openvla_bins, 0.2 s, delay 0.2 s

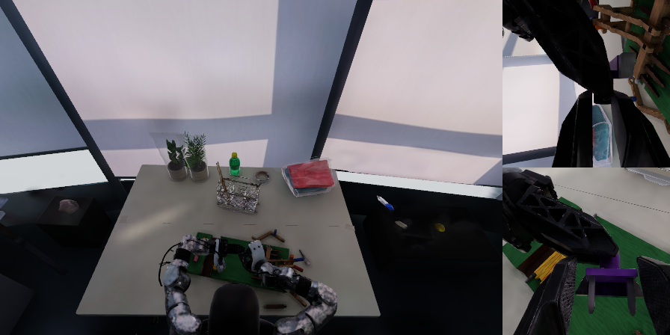R -26 340 957, -55 -20 81, 83 -24 51, 44. L -38 334 964, 97 14 17, -22 67 71, 14. Camera 1073, 3 -69 -73

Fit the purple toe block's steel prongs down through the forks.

135 127 114 130 128 128 160 128 128 128 128 128 128 0
